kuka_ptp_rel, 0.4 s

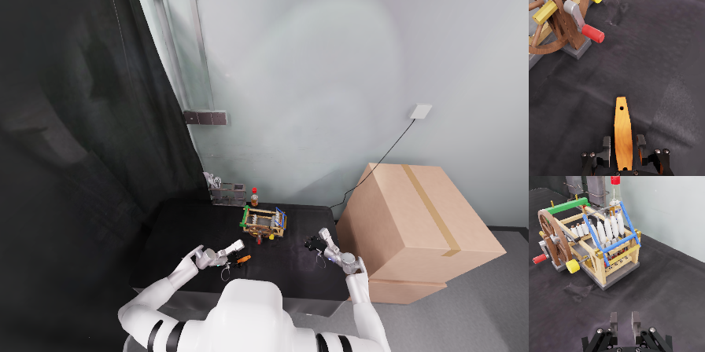R joints 5 49 -8 -91 31 18 42, 504 -259 127, 63 65 -42, 72 -70 0, 17. L joints -24 51 48 -105 -30 41 -25, 399 114 26, 33 -55 -77, -86 -52 0, 33. Camera -54 -29 1213, 69 3 -73, 7 -100 3

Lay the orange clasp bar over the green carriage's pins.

L: PTP_REL {A1 -0.70, A2 -2.18, A3 1.25, A4 2.30, A5 1.04, A6 -0.58, A7 0.30}
L: GRIP(34.3)
